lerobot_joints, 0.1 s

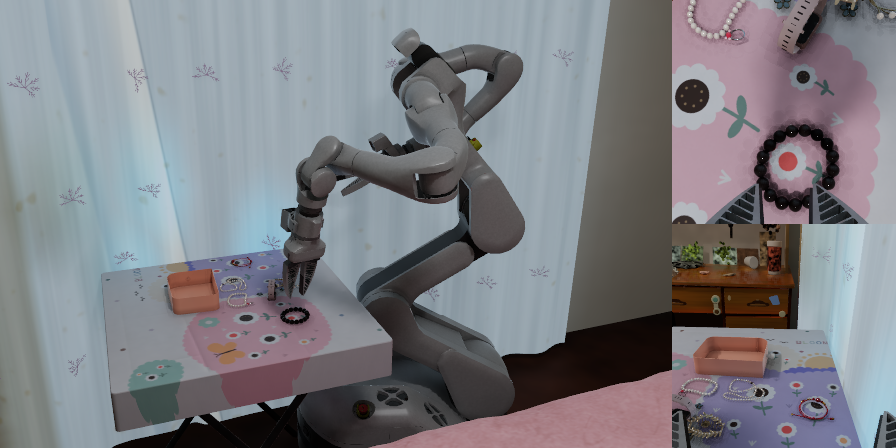R joints -156 -4 3 -152 -4 25 11, 210 -143 244, 89 29 -34, 32 -95 2, 119. L joints 75 77 -14 -142 -32 74 -41, 331 280 90, 16 -18 -97, -85 -53 -4, 30. Base. Camera 279 1844 844, -3 -94 -34, -100 3 0
{"right_j1.pos": -156.4, "right_j2.pos": -4.4, "right_j3.pos": 3.3, "right_j4.pos": -152.4, "right_j5.pos": -4.3, "right_j6.pos": 24.8, "right_j7.pos": 10.9, "right_grip.pos": 99, "left_j1.pos": 74.6, "left_j2.pos": 77.3, "left_j3.pos": -14.0, "left_j4.pos": -142.3, "left_j5.pos": -32.4, "left_j6.pos": 74.5, "left_j7.pos": -41.1, "left_grip.pos": 25, "forward.pos": 0.0, "left.pos": 0.0, "turn_left.pos": 0.0}

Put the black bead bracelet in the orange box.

{"right_j1.pos": -156.4, "right_j2.pos": -4.4, "right_j3.pos": 3.3, "right_j4.pos": -152.4, "right_j5.pos": -4.3, "right_j6.pos": 24.8, "right_j7.pos": 10.9, "right_grip.pos": 99, "left_j1.pos": 54.2, "left_j2.pos": 82.2, "left_j3.pos": 8.6, "left_j4.pos": -140.0, "left_j5.pos": -28.9, "left_j6.pos": 73.3, "left_j7.pos": -46.5, "left_grip.pos": 25, "forward.pos": 0.0, "left.pos": 0.0, "turn_left.pos": 0.0}
